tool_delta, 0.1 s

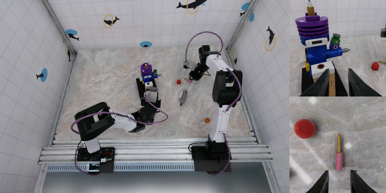R 263 893 636, -24 95 18, 62 1 79, 26. L 9 777 477, 15 8 99, 99 0 -15, 23. Camera 945, -4 87 49, 100 4 0

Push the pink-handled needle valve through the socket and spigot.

R491501494501496500499 L500500500500500500499
